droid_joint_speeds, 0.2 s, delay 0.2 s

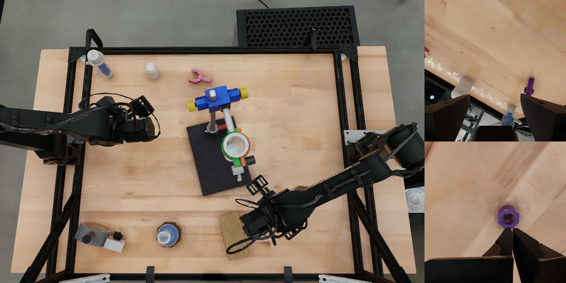R joints 30 108 72 -53 -1 -8, -161 -166 59, 1 0 -100, 79 61 0, 0. L joints 5 78 44 -51 -34 -116, 109 245 104, 56 -3 -83, -45 83 -33, 60. Camera -160 -3 949, 21 1 -98, 0 -100 -1

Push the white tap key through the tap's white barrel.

[0.00, 0.00, 0.00, 0.00, 0.00, 0.00, 1.00, 0.10, 0.17, 0.01, -0.12, -0.01, 0.02, 0.23]
